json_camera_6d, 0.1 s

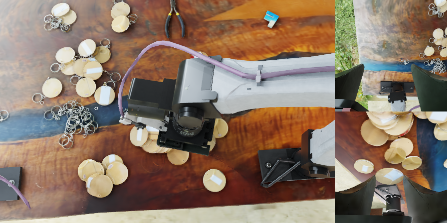R 72 58 657, -1 34 94, 21 -92 33, 49. L -503 -193 495, -6 -19 98, 100 -7 4, 87. Camera 715, 0 -34 -94
{"right": {"position": [0.072, 0.058, 0.657], "rotation": [-0.978, -0.200, 0.066, 0.210, -0.920, 0.330], "gripper": 0.049}, "left": {"position": [-0.503, -0.193, 0.495], "rotation": [-0.061, -0.979, -0.196, 0.996, -0.072, 0.045], "gripper": 0.087}}

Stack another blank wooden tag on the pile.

{"right": {"position": [0.095, 0.122, 0.651], "rotation": [-0.984, -0.161, 0.080, 0.178, -0.928, 0.328], "gripper": 0.035}, "left": {"position": [-0.503, -0.193, 0.495], "rotation": [-0.061, -0.978, -0.197, 0.996, -0.071, 0.044], "gripper": 0.087}}
